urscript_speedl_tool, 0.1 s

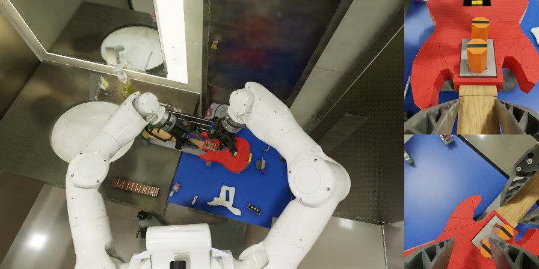R 61 918 409, -32 94 -10, -46 -5 89, 28. L -4 1001 454, 69 70 -19, -27 0 -96, 35. Camera 1083, 1 90 44, 100 -1 0

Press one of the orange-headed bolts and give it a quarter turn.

speedl(in_tool([-0.005, 0.064, 0.021, 0.02, -0.02, 0.00]), a=5) # right
rq_move(169) # right
speedl(in_tool([0.000, 0.000, 0.000, 0.00, 0.00, 0.00]), a=5) # left
rq_move(255) # left
